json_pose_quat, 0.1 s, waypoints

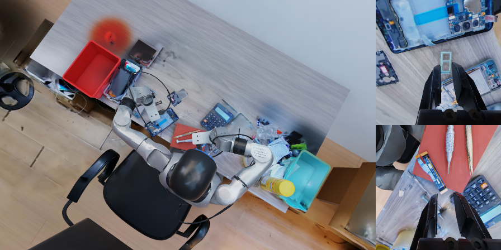R 173 11 99, -12 16 -98, 81 59 0, 21. L 168 314 35, -12 -14 -98, -82 58 2, 13. Camera 40 35 1218, 13 8 -99, 52 -86 0
{"right": {"position": [0.173, 0.011, 0.099], "rotation": [0.093, -0.452, -0.886, -0.045], "gripper": 0.021}, "left": {"position": [0.168, 0.314, 0.035], "rotation": [0.086, 0.458, -0.884, 0.032], "gripper": 0.013}}

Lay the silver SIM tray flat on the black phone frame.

{"right": {"position": [0.173, 0.012, 0.099], "rotation": [0.091, -0.449, -0.888, -0.044]}, "left": {"position": [0.171, 0.312, 0.039], "rotation": [0.085, 0.457, -0.884, 0.041], "gripper": 0.007}}
